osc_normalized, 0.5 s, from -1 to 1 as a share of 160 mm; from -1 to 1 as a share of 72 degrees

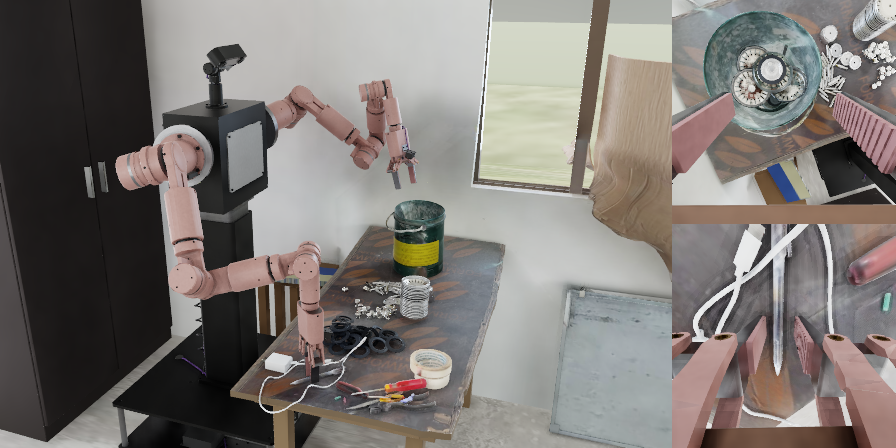R 402 -380 19, 1 1 -100, 72 -70 0, 26. L 449 346 307, 25 -9 -96, -34 -94 0, 81. Camera 939 -1676 929, -32 88 -34, 94 34 0

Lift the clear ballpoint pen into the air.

[-0.002, -0.001, -0.024, 0.000, 0.000, 0.000, 0.38, 0.000, 0.000, 0.000, 0.000, 0.000, 0.000, -1.00]
